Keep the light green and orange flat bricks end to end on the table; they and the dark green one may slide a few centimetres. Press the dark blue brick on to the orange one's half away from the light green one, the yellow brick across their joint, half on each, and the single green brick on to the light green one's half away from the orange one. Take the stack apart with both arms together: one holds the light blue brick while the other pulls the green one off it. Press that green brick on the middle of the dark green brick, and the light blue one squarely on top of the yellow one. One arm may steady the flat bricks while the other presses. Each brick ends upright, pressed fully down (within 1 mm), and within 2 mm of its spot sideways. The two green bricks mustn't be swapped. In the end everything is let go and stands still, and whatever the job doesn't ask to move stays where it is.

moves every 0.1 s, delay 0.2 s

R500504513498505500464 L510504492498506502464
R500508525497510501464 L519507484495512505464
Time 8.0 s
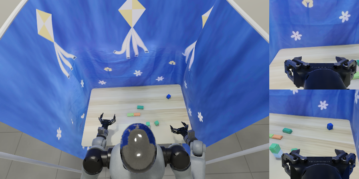C558 R588813356476557578596502528102e584774212 L447816381512531594599498488102e421784220

R494505534498511502474e544501522 L521508481494513506473
R495506536497512502492e581478526 L520506483495512506492
R493512528494509500500e578479533 L517506485496511505500
R493515528494509500500e563493545 L518506485496511504500
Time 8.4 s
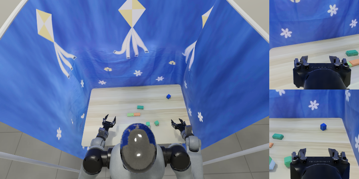C558 R589815367488559580599505512067e591777218 L454818376524538590596503473066e415780220

R494512532495510500500 L519507483495512505500
R496509530496509500500 L518506485495511504500
R495507532497509501500e520518553 L518505485495510504500
R498509534496512501500e512523558 L519506483495511505500
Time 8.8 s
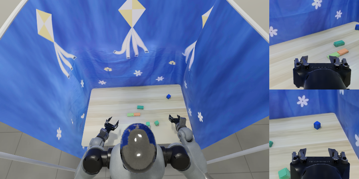C558 R587820380501566575600506493066e614777238 L462822368537546581589507455066e405776222

R497508532497510500500 L518505486496511505500e475491515
R496507533497510500500 L518506486496511504500e474492518
R496510535496512502500e486527555 L520506484495512505500
R496507533497510501500e489519551 L518506484496511504500
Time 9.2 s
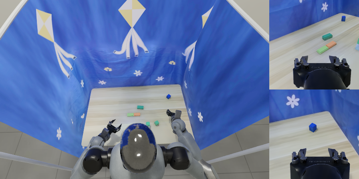C558 R587823391512570571597506478066e616785256 L469824363544554572582509443066e397773227

R498508533497511501500 L518504485496511504500
R498510535496512501500 L519507483495512505500
R497509532497511502500e485509549 L518504487497511504500
R497509532497511502500e490501549 L518506485496511504500e480496530
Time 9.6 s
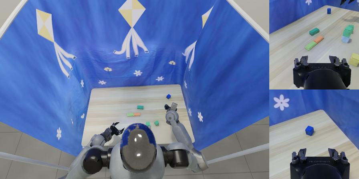C558 R587827404523574564592505461066e608795277 L476827356551562560571510430066e389771235

R501509534496512500500 L519507483495512505500e480497536
R497509532496511501500 L517505486496511505500
R497511531496511501500e485495546 L518505485496511504500
R500512533496513501500e487489549 L519507484495512505500
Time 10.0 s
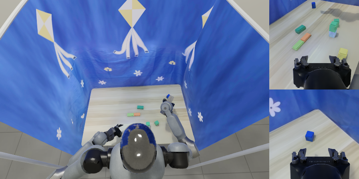C558 R586831418532578554583504445066e599798299 L485830349556569545556509417066e380769251

R502510530496511500500 L517507486496510505500e462463582
R502513526496510501500 L511511486497511507500
R505515521496510501500 L517510483495512505500
R505514518496509500500e489489527 L512509489496510505500e497477563
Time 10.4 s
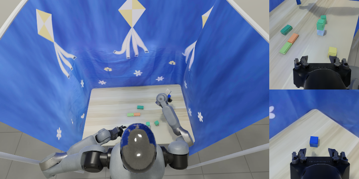C558 R586835430539581544573503431066e592795315 L493833342558575531541506409066e372762275

R503510512498506500500e497490519 L506507494498506504500
R502504505 L505507495498505503500
R501502500 L507507495498506502500
L506507498498505502500
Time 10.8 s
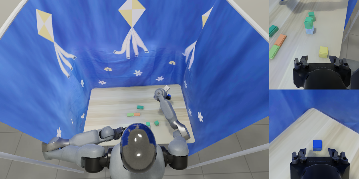C558 R587839435542582538567501425066e588793323 L497835339557579522532504405066e370755294

L505507498498504502500e506493526
Re507495503 L504505499499503502500e506493523
Re508495503 L504504498499503502500
R503498501 L505504498499503501500
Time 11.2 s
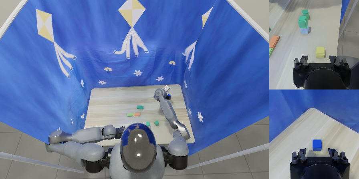C558 R587840435542582538566501425066e588793323 L500837337556581516525502403066e372753304

L505505498499503501500
L503504498e505494516
L501502499e503494511
hold
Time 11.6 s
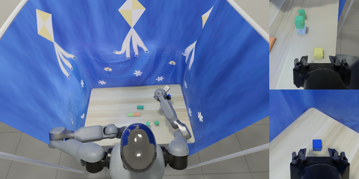C558 R587839435542582538566501425066e590792323 L502839336556582513521501402066e374752309

hold
hold
hold
hold
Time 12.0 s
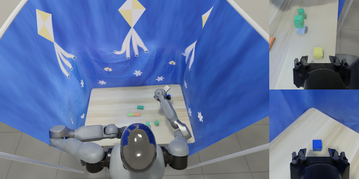C558 R587839435542582538566501425066e590791323 L502839336555582512521501402066e375751312

hold
L507510502500500501487
L514521503500500501487
L513524502499500500491
L510521503e513504519
L507515503e511497520
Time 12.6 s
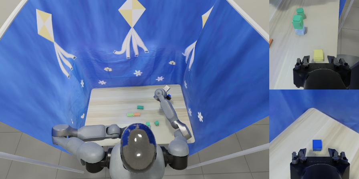C558 R587839435542582538566501425066e590791323 L506844337555582512521501402055e378755316

L504511502
L501506500500500501460
L500502500500500501460
L499501499500500500460
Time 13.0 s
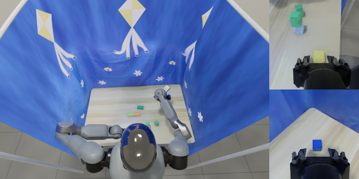C558 R587839435542582538566501425066e590791323 L509849338555582513521501402043e382756321

L500500499500500500469
L499500499500500500469
L499501499499500500469
L499492501
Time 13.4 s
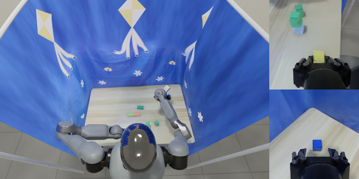C558 R587839435542582538566501425066e590791323 L509850338555582513521501402031e382756321

L498483503500501500490
L495476520501503500490e497472513
L491474534500504500490e497463517
L488483544502503500490
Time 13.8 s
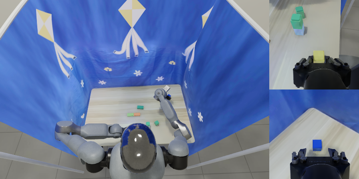C558 R587839435542582538566501425066e590791323 L508846339555583510520499402031e381753322

L488495540
L488500536500502501490
L492499525e503483510
L493499527e504483511
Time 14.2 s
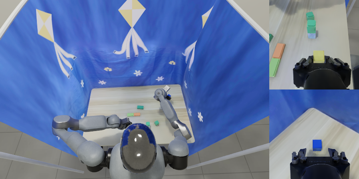C558 R587839435542582538566501425066e590791323 L504840355556583508514499401031e381742327

L491500529500503500490
L488500538
L492500527
L493500525501502500490
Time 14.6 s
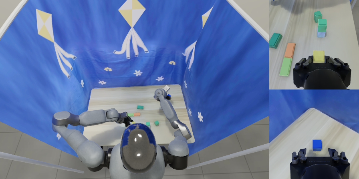C558 R587839435542582538566501425066e590791323 L501839364556583506512500401031e382737330

L493499529500504500490e508490512
L488500539e509489513
L492500526501501500490
L494501521
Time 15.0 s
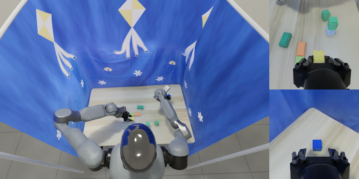C558 R587839435542582538566501425066e590791323 L497839377556583505508500400031e385734334

L496502520500502500490
L495501523
L495501519
L497501515500501500490
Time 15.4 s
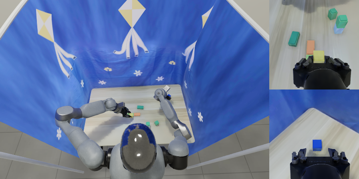C558 R587839435542582538566501425066e590791323 L495840385556583504506500400031e388733337

L499500510
L501501507
L504503504
L506505502
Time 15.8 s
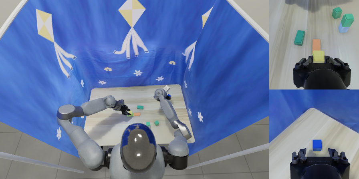C558 R587839435542582538566501425066e590791323 L494840389556583503506500400031e389733339

L505505502
L505505503
L504503502
L503500501
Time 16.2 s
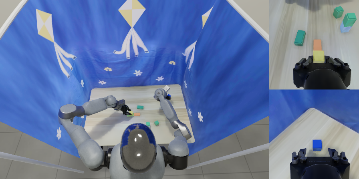C558 R587839435542582538566501425066e590791323 L496842390556583503506500400031e391734340

L502499501
L502499501
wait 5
R505511504499500500487 L507502499
R511521508499499500487 L513505498
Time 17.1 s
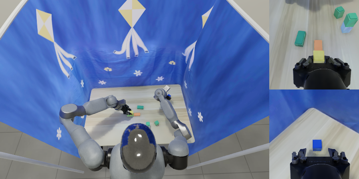C558 R587839435542582538566501425066e590791324 L497842391556583503505500400031e393735341

R513523508499500500492 L512507497
R511519506 L508507499
R507513506 L503506500
R504510504 L500505500
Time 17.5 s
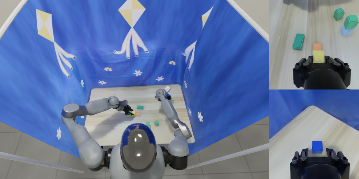C558 R591846438542583538567500425054e590791324 L501844390557582503505500400031e394736342

R501505503500500500460 L497504502
R500501501500500500460 L497504502
R498499501501499500460 L500503499
R498500501501499500469 L503502495
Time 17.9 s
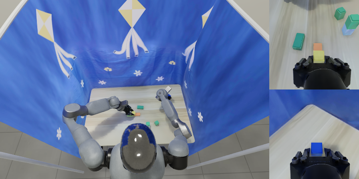C558 R593850439542583537566500425031e590790325 L502846391557582503506500400031e395737343

R499500500500500500469 L500502498
R499500500500500500469 L497502502
R498492500500496500490 L498503501
R497484499500493500490 L501503497
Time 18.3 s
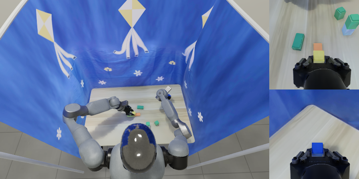C558 R593850439542583538567500425031e591790324 L502846390557582503505500400031e396737343

R493480496501488500490 L500504497
R488481493501483500490 L498505498
R484485490500481500490e535488485 L498506499
R481489488500481500490e538483487 L498507499
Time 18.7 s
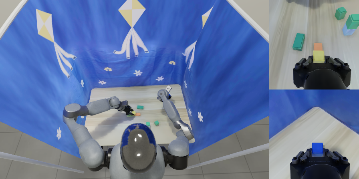C558 R590844438536583543576500435031e596789322 L502846391557582504506500400031e396738343

R482491488501481498490 L498505498
R480493487501481499490 L497505497
R478498485500481500490e530480488 L497503498
R479498485500481500490e532475492 L498501498
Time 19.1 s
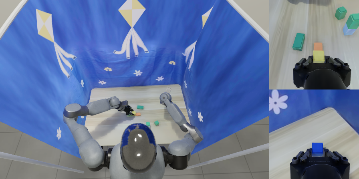C558 R583840434523582552591501458031e609784316 L503847391557582503505500400031e396738343

R481497486500481498490 L498501498
R480498486500481499490 L498501498
R479499486500481500490e523475495 L498501499
R481500485500481499490e523472498 L498501499
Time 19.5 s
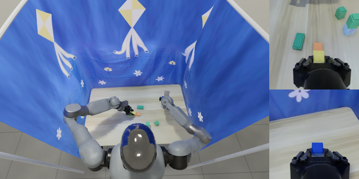C558 R573840428508582556599501485031e620776312 L503847391557582503505500400031e396738343

R482498486500481499490 L498501499
R480498486500481499490 L498501499
R481499486500482499490 L498501499
R480499485500481500490e514472505 L499501499
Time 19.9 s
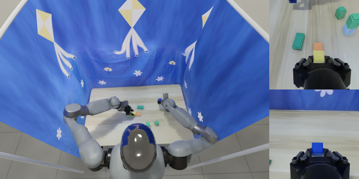C558 R564840421490582556599500517031e628766310 L503847391557582503505500400031e396738343

R481499486500481499490
R482498487500482499490
R480499486500482500490
R482499486500482499490
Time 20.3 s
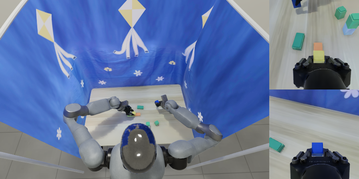C558 R554839415475582551590501543031e632758312 L502847390557582503505500400031e396738343

R481500486500481500490e504480510
R481499487500481500490e502479512
R485500488500482499490
R482499488500482499490
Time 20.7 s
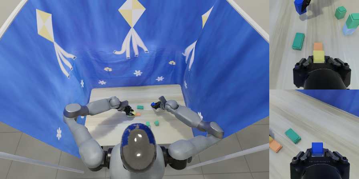C558 R546839410463582543576501564031e633752314 L502847390557582503505500400031e396738343

R481500488500483499490
R480499488500482500490
R480499488500482500490e495486517
R481499489500482500490e493486519
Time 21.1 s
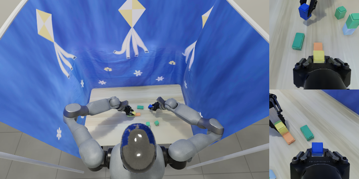C558 R538839404453583531556500583031e632748319 L502847390557582503505500400031e396738343

R481500488500481499490
R481500489501482500490
R480500489501482500490
R482501489500483499490
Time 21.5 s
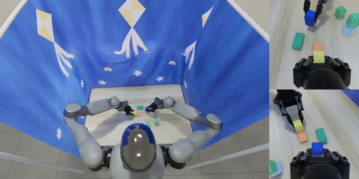C558 R530839398446582517531500595031e629744326 L502847390556582503505500400031e396738343

R488500495500490500490
R490501496500491500490
R490503493500489500490
R488501495500490500490
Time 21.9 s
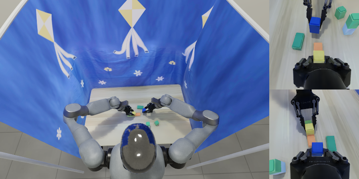C558 R523839393444582505509500600031e625743332 L502847390556582503505500400031e396738343

R493501497500494499490
R494502500500496500490
R494504500
R495505500
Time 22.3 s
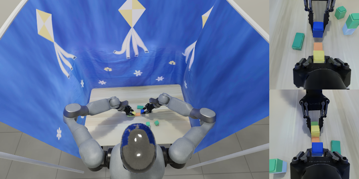C558 R519840391443582498498500600031e622743335 L502847390556582503505500400031e396738343

R495505498500498500490
R495505498
R495505499
R497504499500499499490
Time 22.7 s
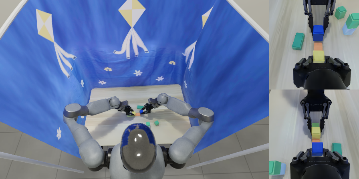C558 R517841391443582498496500600031e620744337 L502847390556582503505500400031e396738343

R499502500
hold
hold
hold
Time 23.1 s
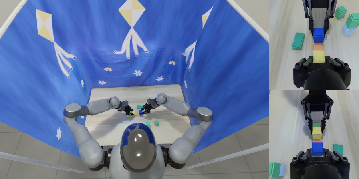C558 R516842391443582497495500600031e619745338 L502847390556582503505500400031e396738343

hold
R495503499
R489507498
R488509497
R492510497
R497508499
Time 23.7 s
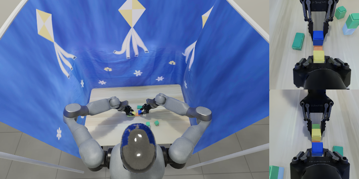C558 R513844391444583497495500600031e618746339 L502847390556582503505500400031e396738343

R499506499
R499504498
R498504496
R500503499
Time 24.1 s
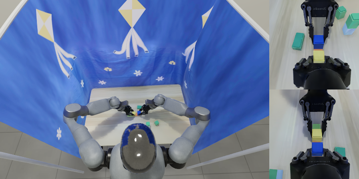C558 R512846391444583497495500600031e616747340 L502847390556582503505500400031e396738343

R502502502
R501502500
R498503497
R500503498
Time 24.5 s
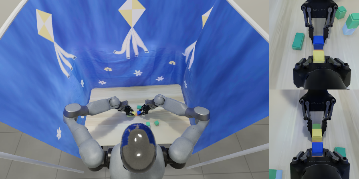C558 R512846391443582497495500600031e616747340 L502847390556582503505500400031e396738343

R502504500
R502504500
R501506498
R501507499
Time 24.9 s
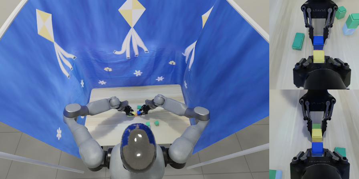C558 R512847391443582497495500600031e616748340 L502847390556582503505500400031e396738343

R501506499
R501505499
R501505499
R501503499
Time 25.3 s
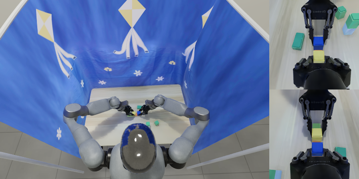C558 R511848391443582497495500600031e616748340 L502847390556582503505500400031e396738343

R501501499
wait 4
R501500499500500500522 L500499500501501500522
R500499499500500500522 L500499500500501500522
R500499500500500500519 L500498501500500500519
R499499500500499500506 L503495504501500499506
R504491500 L498489502
R509483501 L494483502
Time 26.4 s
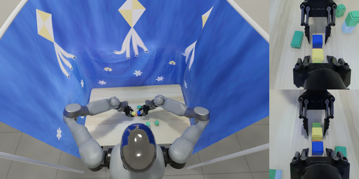C558 R512848390444583497495500600052e617747339 L501848390555583503505500400052e395737343

R521474500501498501514 L488476502501500499514
R530471496501497501513 L484472499501500500514
R533478494501494501509 L480474498501500500509
R531486489501492501500 L481477496
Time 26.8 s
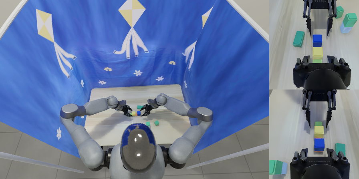C558 R519842389444583495493501600060e620744337 L497842390556583503506500400059e392734340

R532492488500492500500e515497483 L479479495
R521494493500494500500e509501488 L488485497
R519495494501495501500 L486487496
R527497488501492501500 L480486493
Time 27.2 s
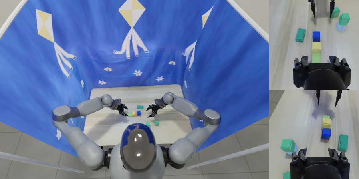C558 R532837385445583489482501598065e627740330 L487834388555583503506500400065e384729334

R533498486500492500500 L475484495
R521498493500495500500 L487488496
R522498493501495501500 L492493497e492502489
R526498489501493501500 L492496496e492503489
